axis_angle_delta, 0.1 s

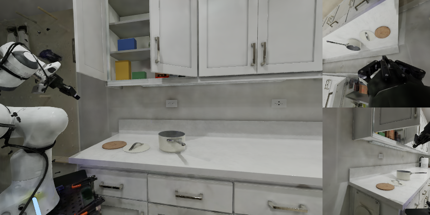R 177 257 381, 74 23 -63, -29 96 1, 0. Camera 94 -683 356, 60 80 -5, 80 -60 -2

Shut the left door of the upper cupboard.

position: -3.7 2.9 6.8; rotation: 0.16 -0.96 0.23 3.8
